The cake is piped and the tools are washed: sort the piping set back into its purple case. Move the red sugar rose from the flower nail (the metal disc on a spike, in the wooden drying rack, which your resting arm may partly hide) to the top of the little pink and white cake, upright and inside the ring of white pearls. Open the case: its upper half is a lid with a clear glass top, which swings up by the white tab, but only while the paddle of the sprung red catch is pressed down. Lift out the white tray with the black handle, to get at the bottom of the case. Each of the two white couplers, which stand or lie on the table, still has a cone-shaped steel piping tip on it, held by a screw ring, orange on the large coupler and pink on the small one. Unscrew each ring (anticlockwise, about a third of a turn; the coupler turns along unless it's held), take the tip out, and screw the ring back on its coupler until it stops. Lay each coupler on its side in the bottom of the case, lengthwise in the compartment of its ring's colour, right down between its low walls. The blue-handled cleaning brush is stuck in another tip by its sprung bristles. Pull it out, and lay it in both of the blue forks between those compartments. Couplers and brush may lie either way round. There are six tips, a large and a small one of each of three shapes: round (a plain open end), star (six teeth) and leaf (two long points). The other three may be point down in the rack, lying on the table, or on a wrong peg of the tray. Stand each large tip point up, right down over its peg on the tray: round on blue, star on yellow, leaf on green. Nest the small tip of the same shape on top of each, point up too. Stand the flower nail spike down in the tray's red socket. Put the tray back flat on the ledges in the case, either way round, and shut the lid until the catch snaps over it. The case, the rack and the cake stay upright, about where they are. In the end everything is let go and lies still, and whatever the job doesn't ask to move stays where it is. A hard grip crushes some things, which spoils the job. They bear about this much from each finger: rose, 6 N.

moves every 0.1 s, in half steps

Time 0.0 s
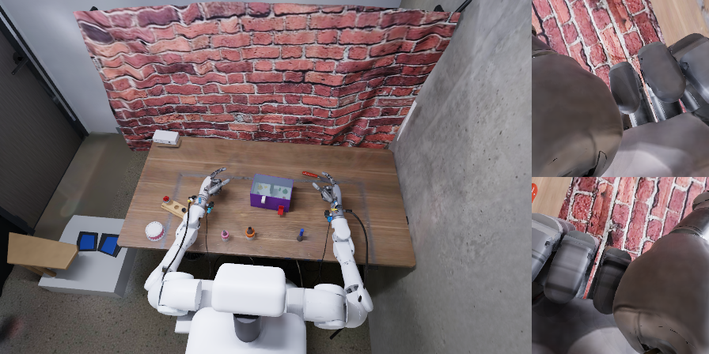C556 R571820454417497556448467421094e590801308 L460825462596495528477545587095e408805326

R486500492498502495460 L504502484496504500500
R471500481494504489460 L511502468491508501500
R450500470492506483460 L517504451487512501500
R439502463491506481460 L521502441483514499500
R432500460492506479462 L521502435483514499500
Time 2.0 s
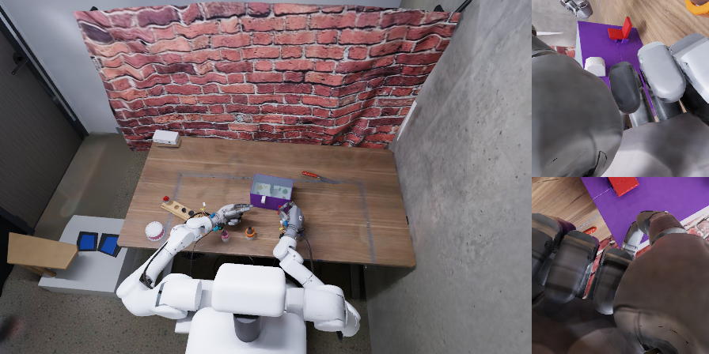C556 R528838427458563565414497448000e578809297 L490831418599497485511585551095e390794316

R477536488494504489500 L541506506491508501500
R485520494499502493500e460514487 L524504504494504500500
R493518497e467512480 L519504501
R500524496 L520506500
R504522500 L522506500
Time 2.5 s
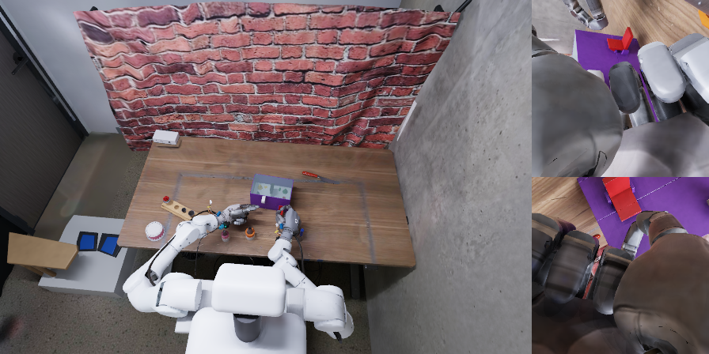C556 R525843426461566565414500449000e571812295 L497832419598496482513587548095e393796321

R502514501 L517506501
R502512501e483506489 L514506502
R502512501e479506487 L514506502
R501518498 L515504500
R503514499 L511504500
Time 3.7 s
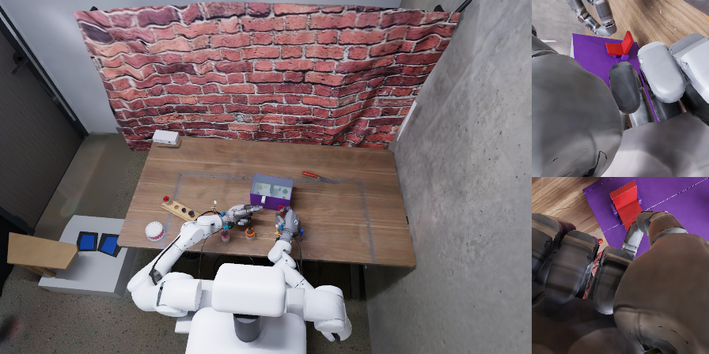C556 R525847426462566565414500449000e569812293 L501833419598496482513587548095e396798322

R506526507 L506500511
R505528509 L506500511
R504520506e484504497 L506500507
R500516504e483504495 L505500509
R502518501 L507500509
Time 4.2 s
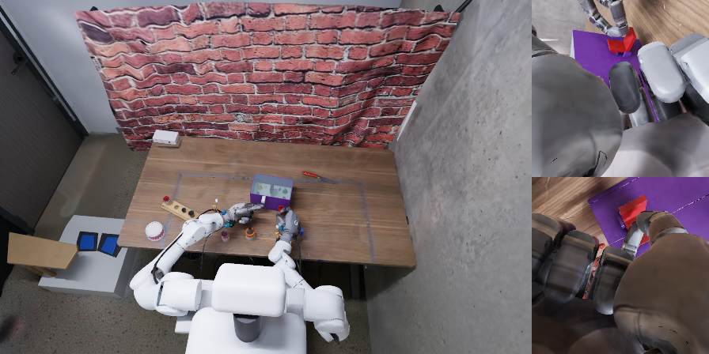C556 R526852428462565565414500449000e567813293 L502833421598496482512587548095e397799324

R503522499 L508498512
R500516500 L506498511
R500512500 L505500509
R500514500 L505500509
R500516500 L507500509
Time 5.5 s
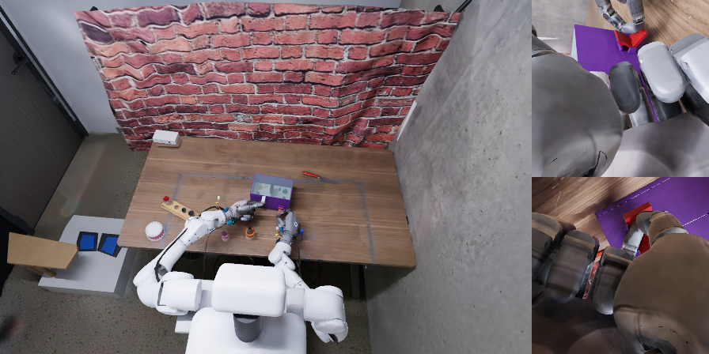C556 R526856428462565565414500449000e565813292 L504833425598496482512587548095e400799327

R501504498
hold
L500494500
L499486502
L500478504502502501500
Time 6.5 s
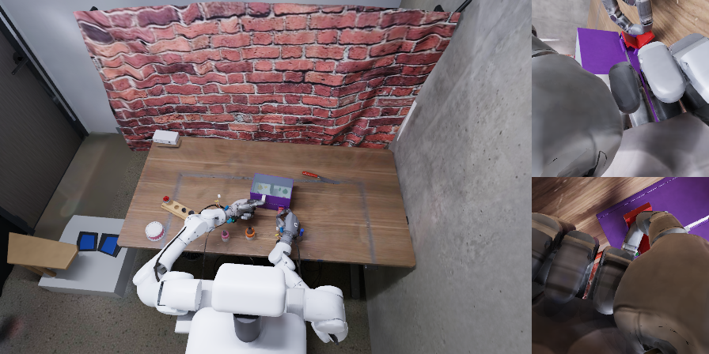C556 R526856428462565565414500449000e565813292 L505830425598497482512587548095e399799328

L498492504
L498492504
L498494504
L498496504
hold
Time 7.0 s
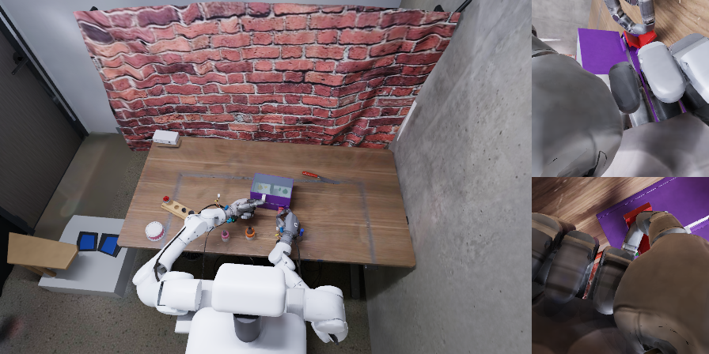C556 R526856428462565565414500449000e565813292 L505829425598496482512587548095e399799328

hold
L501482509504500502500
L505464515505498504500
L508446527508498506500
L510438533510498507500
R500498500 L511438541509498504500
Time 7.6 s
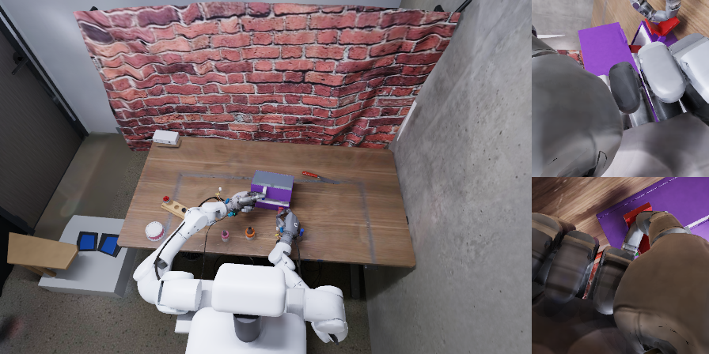C556 R526856428462565565414500449000e565813292 L506821430599501483508585552095e399797332

L514442545509498504500
R500486500 L516448550508498506500
R500474500 L517456553508500506500
R499462497 L517466557508500506500
R499452497 L518474560508498506500
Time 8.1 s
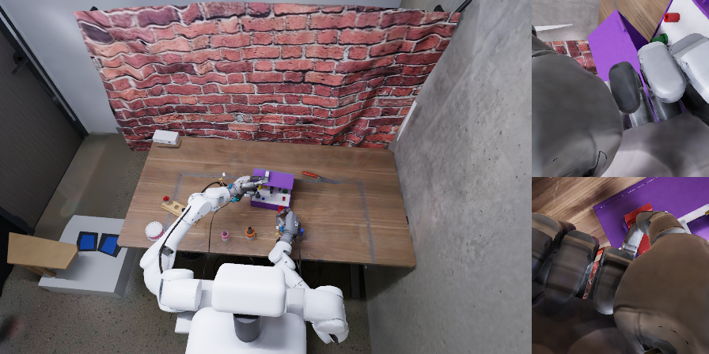C556 R526853427462566564414499449000e565813291 L508808443599507485504580559095e404794343

R499452497 L519482562508498506500
R498452499 L518488564507498505500
R498468499 L519498567506498507500
R497482501 L519506569508498508500
R499490502 L517514562506500507500
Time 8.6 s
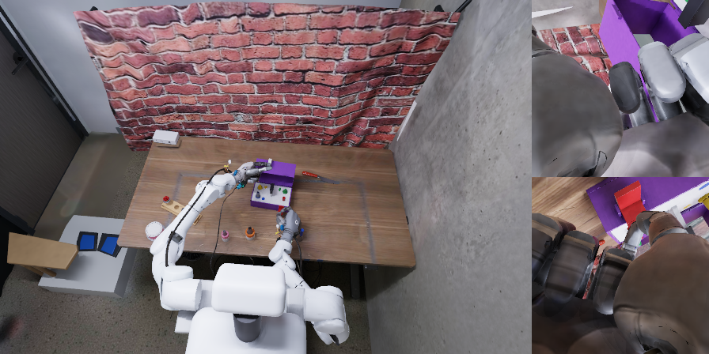C556 R526847426462566564414499449000e566813290 L513804462598513488498575566095e413789355

R498490504 L516522550504500506500
R498490504 L513524540
R498490504 L508520521501500503500
R498492504 L506520516
R499494502 L506522516501500503500
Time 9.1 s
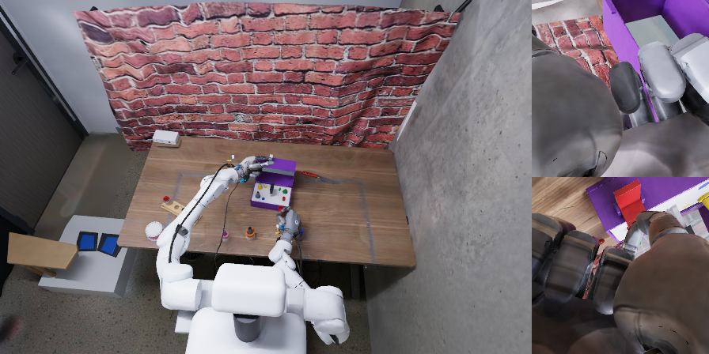C556 R526846426462566565414499449000e566813290 L515806470598516489496572569095e418786361

R499494502 L506522516
R499496502 L506520511500500504500
L507520509
L507518509
L505518509
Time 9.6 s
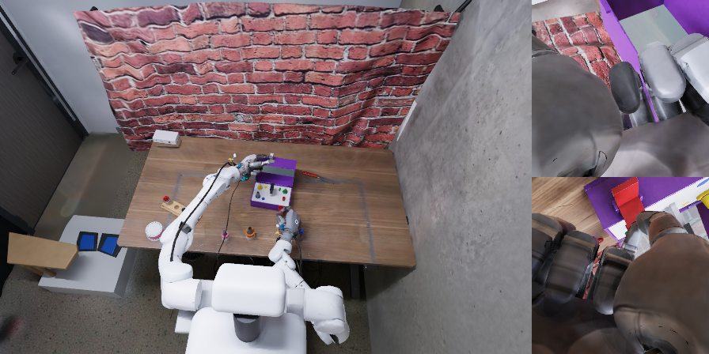C556 R526846426462566565414500449000e566813291 L515808474598517490495571570095e421785363

L505518509501500503500
L505514504
L505512498
L503512497
L502512494
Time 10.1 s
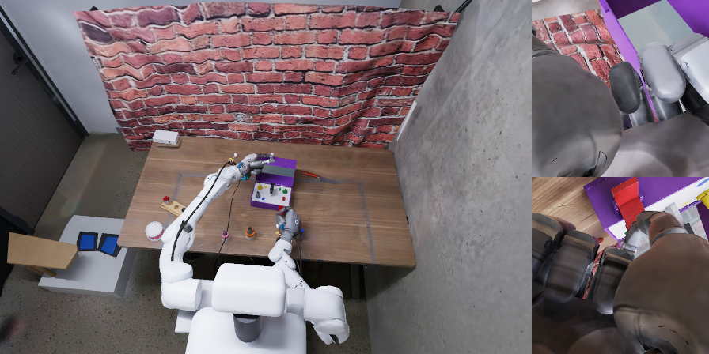C556 R526846426462566565414500449000e566813291 L516809476598518490494570571095e423784364

L502512494
L502508496
L501506498
L501504498
hold
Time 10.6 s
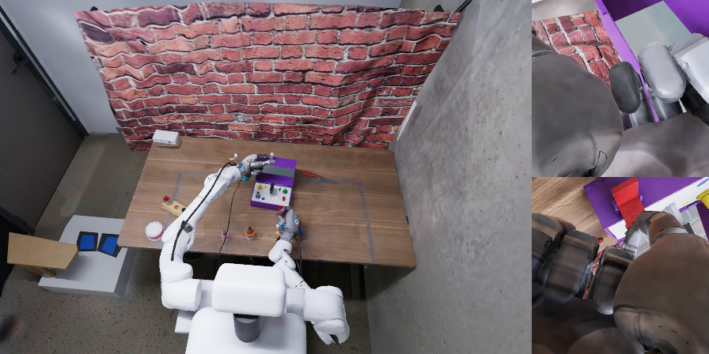C556 R526846426462566565414500449000e566813291 L516810475598518490494571571095e423784364

hold
hold
R507480494497494497540 L498494484498500499460
R514458487495486496540 L495484470498500499460
R528444479496480494532 L491474459506504502471
R535444474496478494510 L489468454511506505490
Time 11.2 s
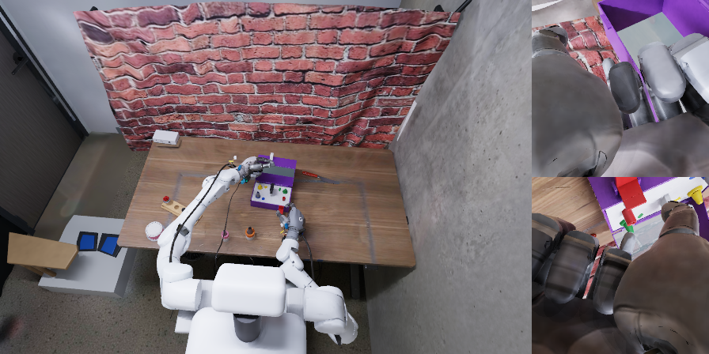C556 R529838423457569558420501440041e578809289 L515807469597520489494570571044e418786361

R543460464496476494500 L495480465519514510495
R548466459496476494500 L500492478527520514500
R555482456496480494500 L502498486529524514500
R554488455497480497500 L501498487528522516500
R557498452495480496500 L500498489528522516500
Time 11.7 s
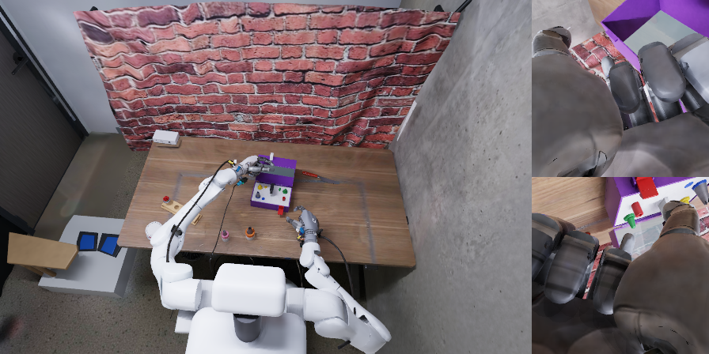C556 R540833412449573546434501425043e599794280 L515806463591535478501551586041e413784360

R561498454494482493500 L501496487528522516500
R560500456497482492500 L499498491528522516500
R558502455497480492500 L499498491528522516500
R562520452493478491500 L499498491529522514500
R563530455493476491500 L498498490529522514500
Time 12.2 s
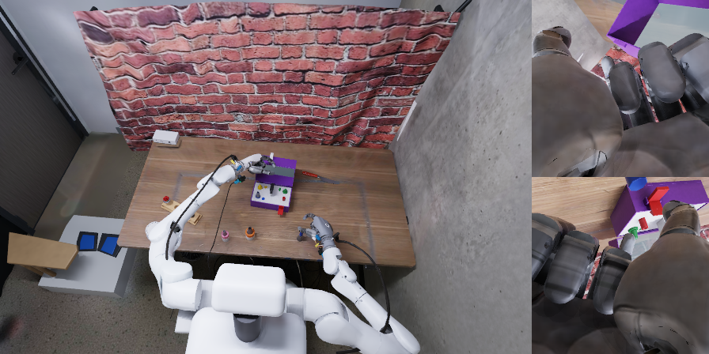C556 R552834401446577532451502413043e611776271 L516806460580554472514528595041e412780362

R552552465493476491500 L497500492524518515500
R542568477493476491500 L498498495521516513500
R532572481492478492500 L500496496519516510500
R515574489493484495500 L499498497521516511500
R500576496495488496500 L500500496525518513500
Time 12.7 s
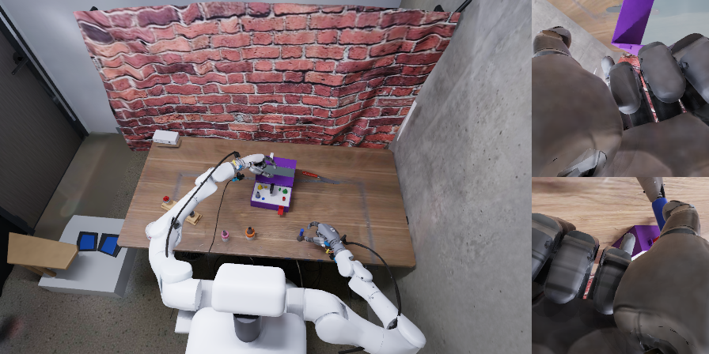C556 R558850396446582519468500405043e614772274 L516807458568568473527512596041e413777365

R493556497496492498500 L499500497518514510500
R494532500 L499502502518514510500
R492516503 L499506502525518513500
R495510502 L500506500529522514500
R498506499 L497508501528522516500
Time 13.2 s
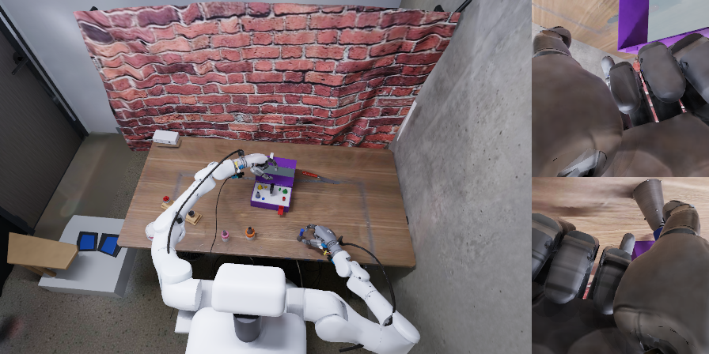C556 R557856396445582516471499404043e613776277 L516809457557579477540497591041e416774369

L496508505528522516500
L498506506529520514500
L498506506529520514500
L497506503526522515500
L498504504526522515500
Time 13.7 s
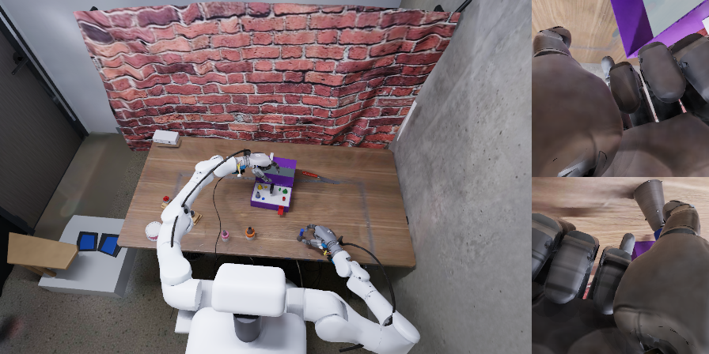C556 R557856396445582516470499404043e613776277 L516812456540591490561482577041e425766375

L498504506529520514500
L497506503529520514500
L497506501529522514500
L499504502529522514500
L499502502528522516500
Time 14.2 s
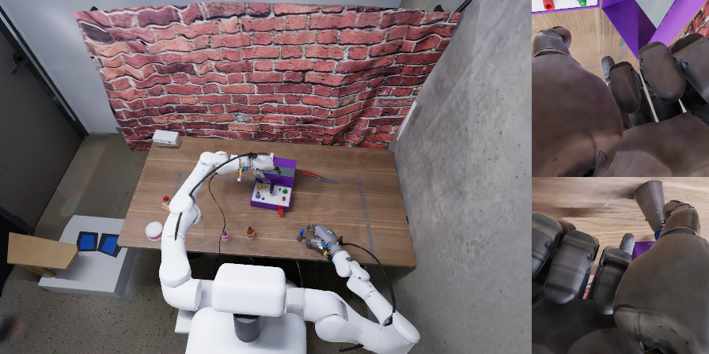C556 R557856396445582516470499404043e613776277 L516815456528596506576474560041e433758379

L499504502528522516500
L503504499529522514500
L503504499529522514500
L502506496529522514500
L503504497529524514500
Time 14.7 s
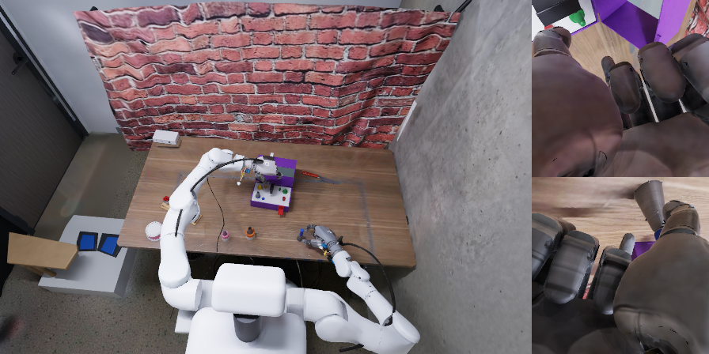C556 R557856396445582516470499404043e613776277 L515819456516595528590474534041e433753381

L503506497528524516500e490482502
L503504497528522516500
L502504496529524514500
L502508494529524514500
L504506495529524514500
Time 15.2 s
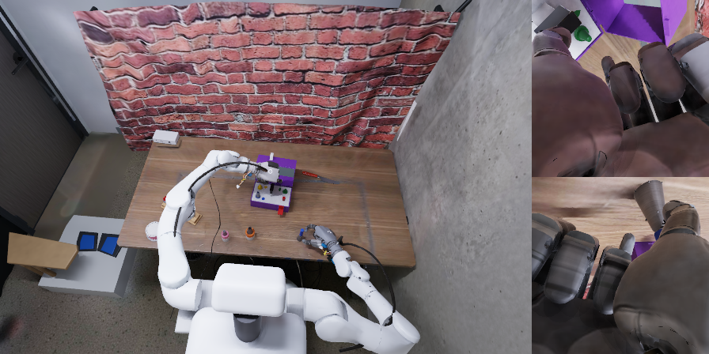C556 R557856396445582516470499404043e613776277 L515822456511587549598482509041e429750381

L504506495529524514500
L504506495528522516500
L503506493528522516500
L503506493529524514500
L502512494518516510500
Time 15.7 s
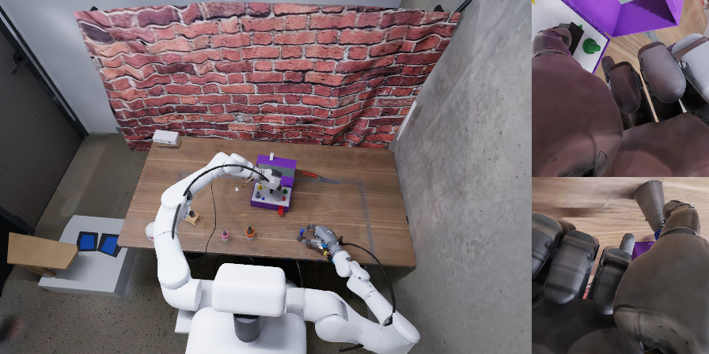C556 R557856396445582516470499404043e613776277 L516824455511574566599496488041e426749380

L504516495507508503500
L500514500504504502500
L501514498504504502500
L501516498
L502516496502502501500
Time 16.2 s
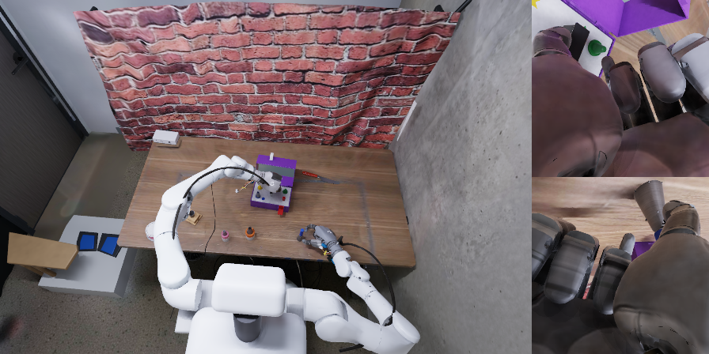C556 R557856396445582516470499404043e613776277 L516828455512571569599499484041e426750380

L502514496503502503500
L501508498
hold
hold
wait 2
R496508500 L499510502
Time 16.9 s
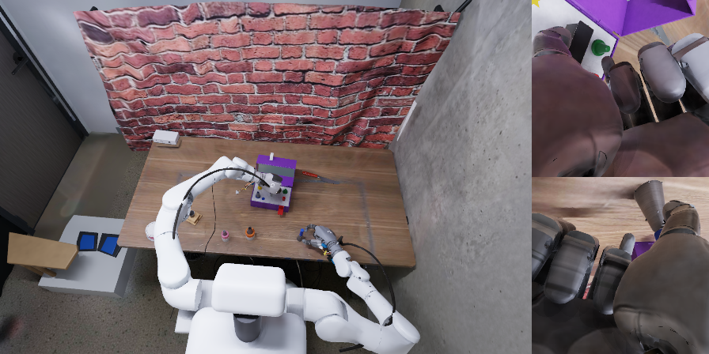C556 R557856396445582516470499404043e613776277 L516829455512571570599500483041e426750380

R488516502 L498520506500502500500
R484520502 L497528503
R483518504 L497526503
R488516503 L499522502
R492508503 L499514502
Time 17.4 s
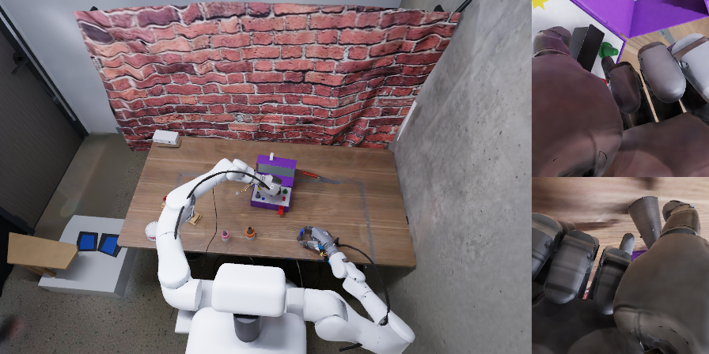C556 R553861396445582516471499404043e611780278 L516834456513571570598500482041e428752380

R494508504 L498514499
R493508506 L498514499
R492510503 L501518498
R492510503 L500518500
R494508504 L498512499
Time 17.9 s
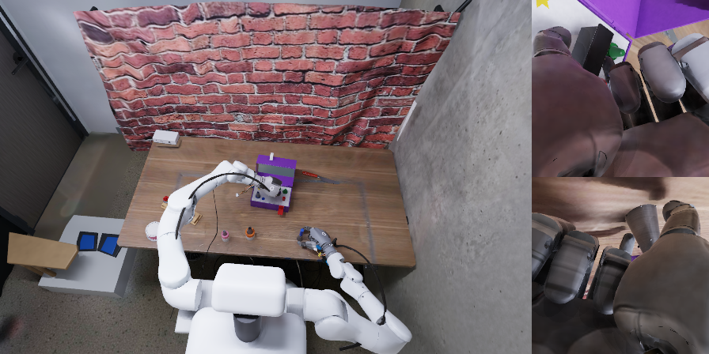C556 R552864396445582516471499404043e609783278 L516838456513571570598500482041e429754380

R498502504 L498506499
hold
hold
hold
R501498503503500499460 L500502500498500499461
R501498503503500499460 L500500500498500499461
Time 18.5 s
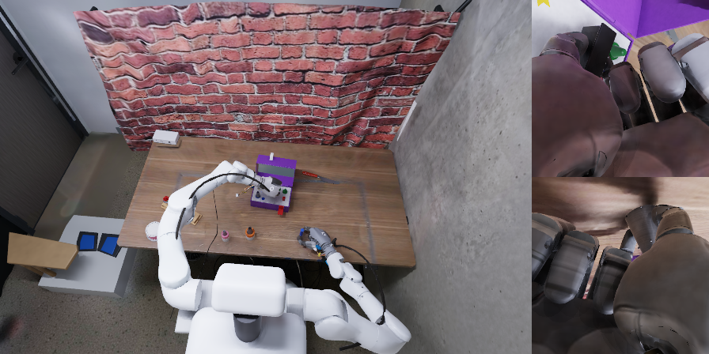C556 R552864397446582517470500404024e609783278 L516838456513571569598500482011e430754380

R500500500500500500479 L497500501500500500492
R498500499500500500479 L498500499500500500492
R498500499500500500479 L500500500500500500492
hold
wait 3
R500480500 L500492500
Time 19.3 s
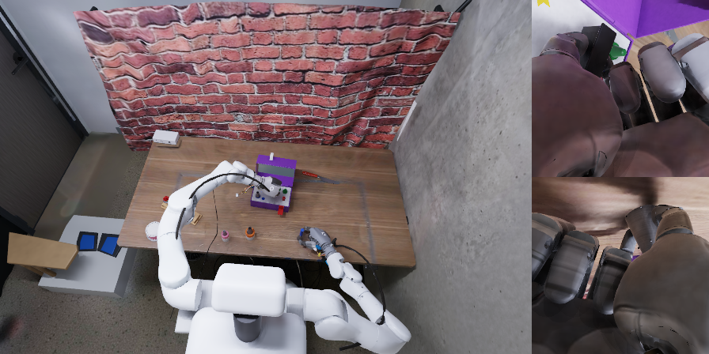C556 R552864397446582517470500405024e609783279 L516838456513571569598500482011e430754380

R500460500 L500484500
R510442513506508507490 L500472500
R519438521511516515490 L501462503
R530446528513522521490 L504456502
R535452530515526521490 L506454500
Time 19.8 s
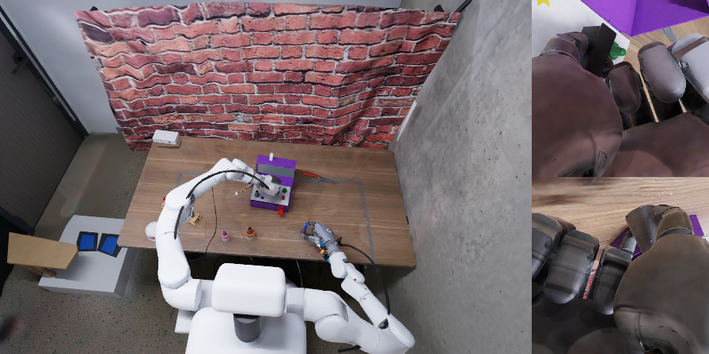C556 R555851401440574529459502409024e609781274 L515833455512572568598500482011e427752380

R538456533517528522490 L510456481503498499492
R539456532516528524490 L513458464503496497492
R536456533516526524490 L519462445502496496492
R538456533515526521490 L520468437501494498492
R538454533514528523490 L521474431501496498492
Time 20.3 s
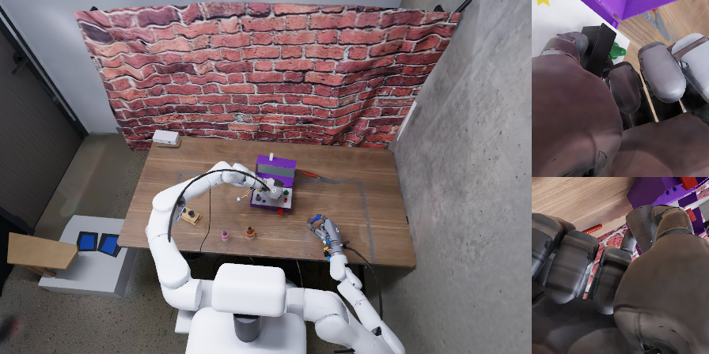C556 R563841408436558550440503420024e603787270 L516827446508571570599501488011e418751378

R537452535516528524490 L520476432502496496492
R528464527515520517490 L519480434502494496492
R518474519511512511490 L520484432501494498492
R509488508504506506490 L519488430501494498492
R503494503 L519492430501494498492
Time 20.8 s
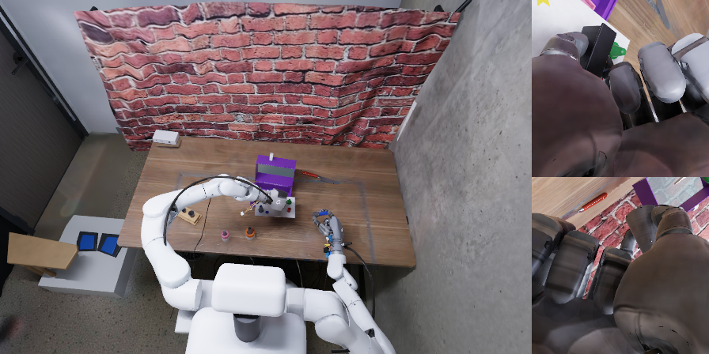C556 R568834414438544565428501430024e598793269 L520824429504571570600500494011e410754374

R503498503 L518500432501494498492
R501496503 L518506432502494496492
R502498501 L517516435500494496492
L515526435499494497492
L515536439498492499492
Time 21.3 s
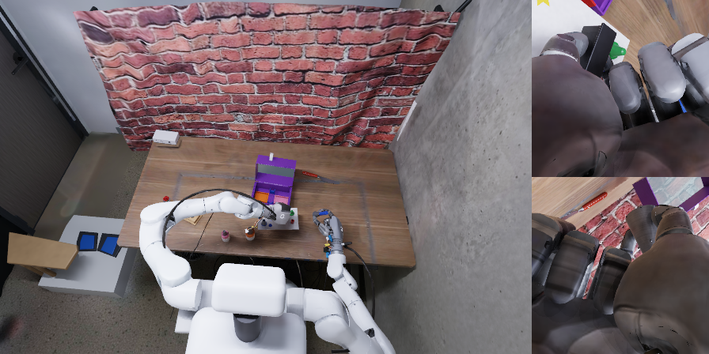C556 R568834414438544565428501430024e598793269 L523827414500571571600499501011e406760370

L513542443498492499492
L513548445499494497492
L513552443499494497492
L512552446498492499492
L509532463
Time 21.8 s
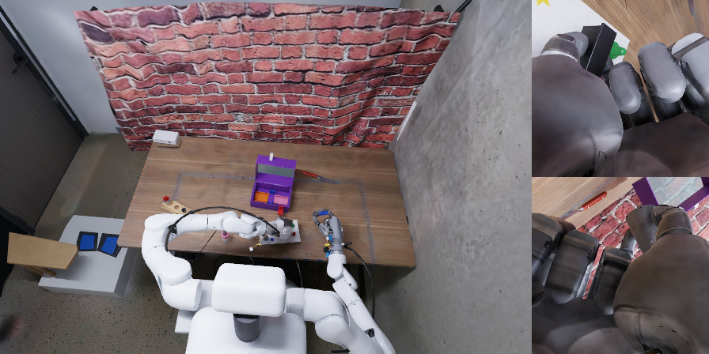C556 R568833414438544565428501430024e598793269 L525840401494571570600499509011e407771365

L508528477
L506530492e504528484
L504534491e504528484
L504526491
L505514498501498498492
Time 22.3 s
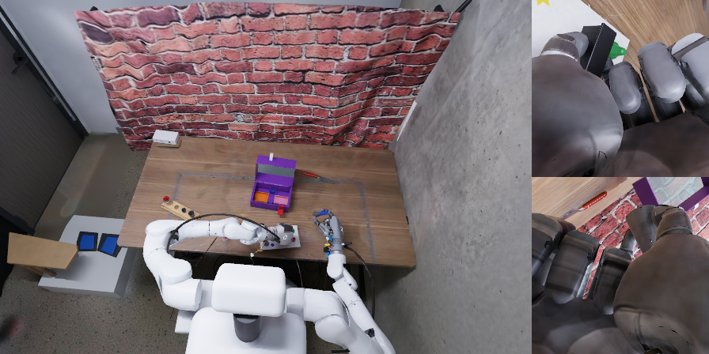C556 R568833414438544565428501431024e598793269 L525848398494571570600499509011e408777362

L505512498
L503514499
L502512501
L502512501
L504512500
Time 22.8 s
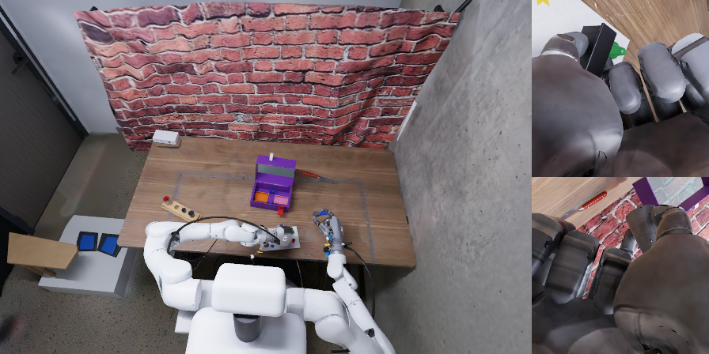C556 R568833414438544565428501431024e598793269 L525851398494571570599499510011e408778361

L503508499
L503502499
hold
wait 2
L503500499500500500528
L500500500500500500528
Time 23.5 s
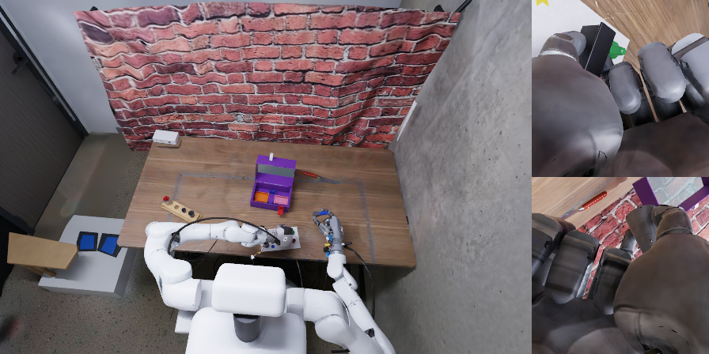C556 R568833414438544565428501431024e598793269 L526852398494571570599499510023e408779361

L500500500500500500520
hold
hold
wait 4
L500472500
L500446500
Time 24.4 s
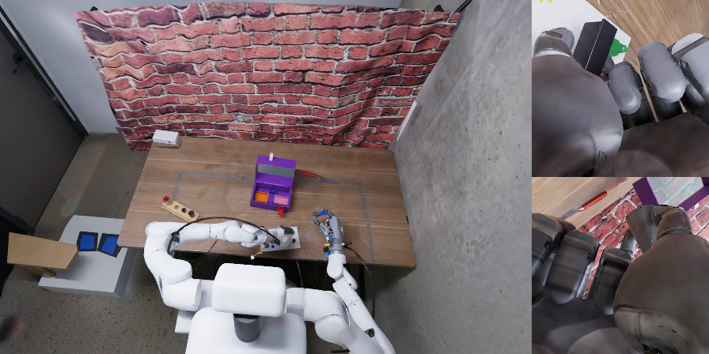C556 R568833414438544565428501431024e598793269 L525850397494572569599499510034e408778362

L510428513496494494500
L514426523490490487500
L517442531484484482500
L517458536481480479500
L519468536479478478500
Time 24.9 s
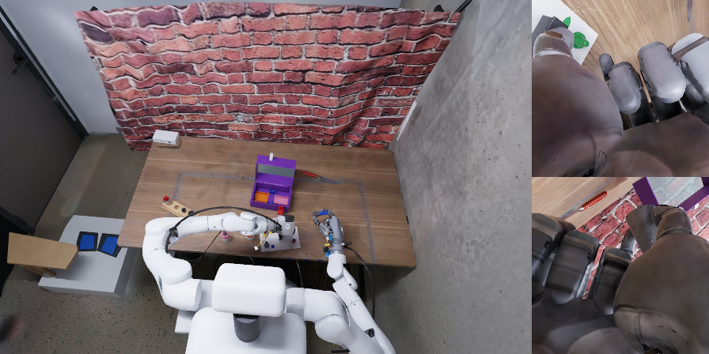C556 R568833414438544565428501431024e598793269 L529837402496581558597488523034e407775363

L518472534476478479500
L518472534476478479500
L520470535478478480500
L519472532478478480500
L521470533477478477500
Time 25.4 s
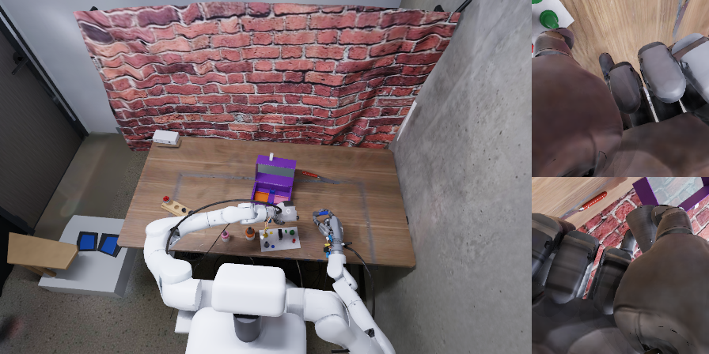C556 R568833414438544565428501431024e598793269 L533831408502591541588480542034e408776363

L519470532477478477500
L519472532476478479500
R497500503 L519472532476480479500
R494500504 L519470532476480479500
R470506520 L517474531480480481500
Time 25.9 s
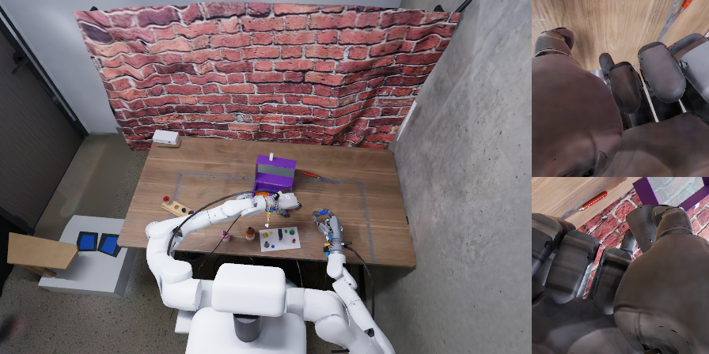C556 R568834415438544565428501431024e597794270 L539824415515597520573476564034e411780362

R447512534 L517476527482482481500
R440512533 L514482519485486485500
R441512536 L511482520486486487500
R441514536 L512482518486486487500
R442512534 L512484518488488488500
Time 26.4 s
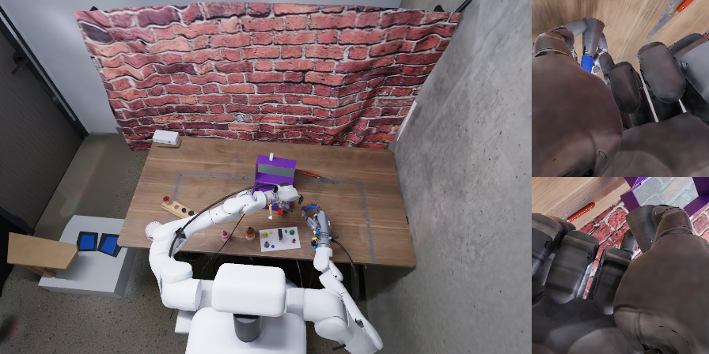C556 R555837423438543565428501431024e591801277 L542819419525596509561477576034e413783361

R454510526 L509488515491492492500
R468508519 L510484517488488488500
R477506514 L513480521485486485500e517520492
R480504511 L512482518485486485500
R487502505 L509494515489490491500
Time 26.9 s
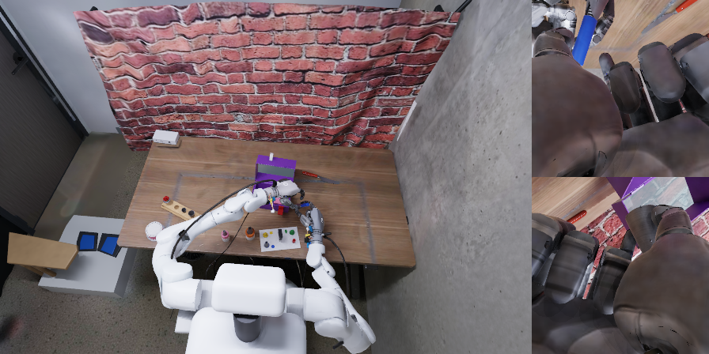C556 R548838427438543565428500431024e587804282 L545816423535594500551481584034e417786360

R493500501 L509506510493494495500
L510510507497496497500
L509510504497496497500
L509510504497498497500
L510512502495498496500
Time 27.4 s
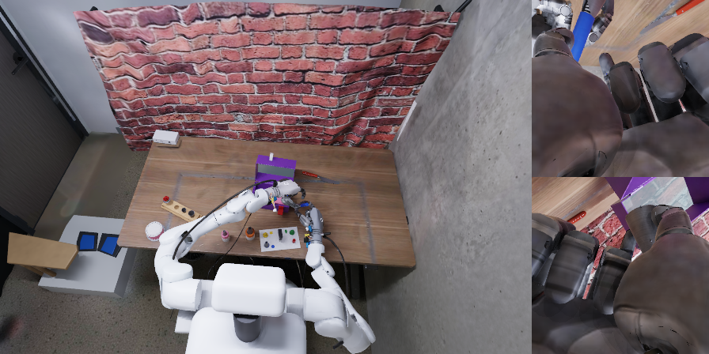C556 R548838427438543565428500431024e587804282 L547818425538592499548482586034e419788359

L506508502
L503504499
hold
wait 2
L506514500
L511524500
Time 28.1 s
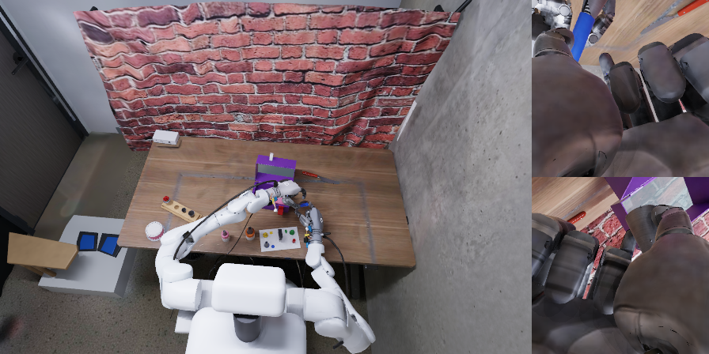C556 R548838427438544565428501431024e587804282 L549820425539592498547482586034e420789359

L510528498
L509524499
L509520499
L507518499
L505516498
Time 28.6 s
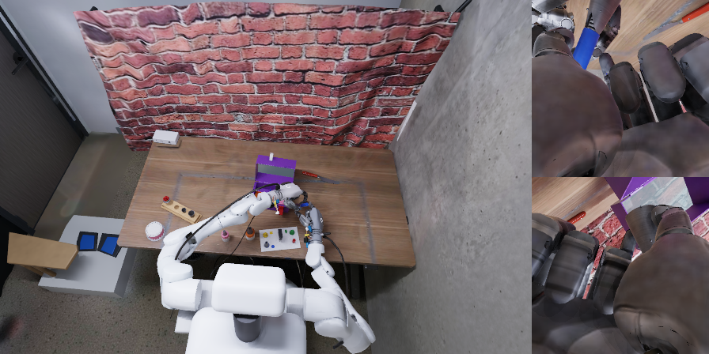C556 R548838427438544565428501431024e587804282 L551825425539592498547482587034e422790359

L504516500
L504516500
L505514498
L503508499
hold
